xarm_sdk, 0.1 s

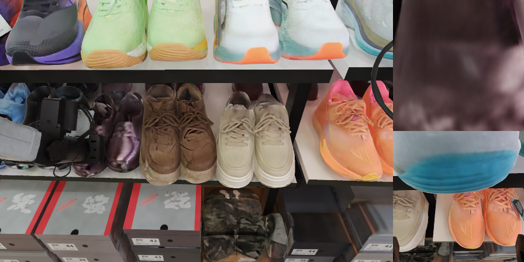R 274 -352 301, 83 1 -56, 0 -100 -1, 98. L 415 283 22, 69 0 -73, -1 -100 -1, 63. Camera -75 -16 546, 73 4 -68, 3 -100 -2
right.set_servo_cartesian([273.9, -351.5, 300.6, -178.5, -56.2, -1.4])
right.set_gripper_position(850)
left.set_servo_cartesian([415.3, 283.1, 21.6, -179.2, -43.3, -1.1])
left.set_gripper_position(547)

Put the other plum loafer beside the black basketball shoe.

right.set_servo_cartesian([273.8, -351.5, 300.7, -178.5, -56.2, -1.4])
left.set_servo_cartesian([421.9, 282.2, 22.0, -180.5, -43.6, 0.3])
left.set_gripper_position(197)
